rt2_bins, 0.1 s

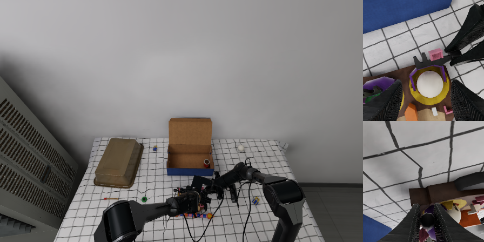R 280 -91 45, -10 63 -77, -98 5 18, 14. L 248 -27 96, 48 -20 -86, -33 -94 4, 49. Camera -67 48 936, 69 1 -73, 1 -100 0

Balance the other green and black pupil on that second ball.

0 128 128 128 128 128 128 234 130 139 130 129 129 128 142
